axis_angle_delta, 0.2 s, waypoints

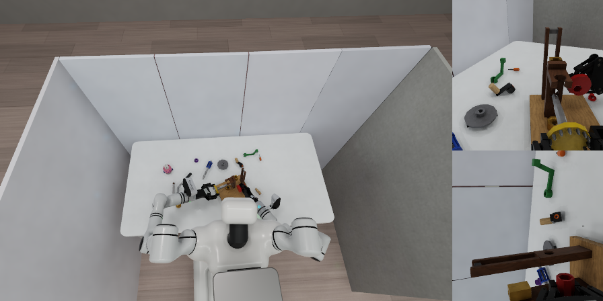R 339 -77 81, 82 50 -26, -24 -10 -97, 20. L 322 77 83, 35 -79 -50, -92 -40 0, 55. Camera -120 43 1356, 48 -3 -88, -4 -100 1

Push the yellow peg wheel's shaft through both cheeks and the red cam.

right position: 0.9 0.1 0.1; rotation: -0.14 0.99 -0.01 0.6; gripper: 0.0
left position: 0.3 -0.7 0.0; rotation: -0.79 0.06 -0.61 0.8; gripper: 1.3
